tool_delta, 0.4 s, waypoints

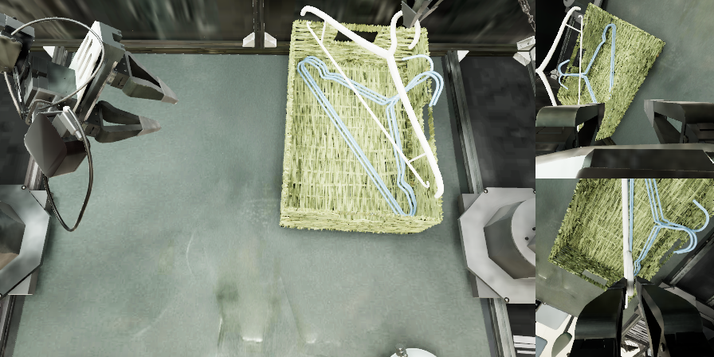R 186 385 350, -11 99 -7, 86 13 49, 5. L -131 424 236, 72 70 0, -64 65 -41, 40. Camera 710, 1 94 33, 100 -1 0

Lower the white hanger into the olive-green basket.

R497515578505500501495 L498502502499500500501
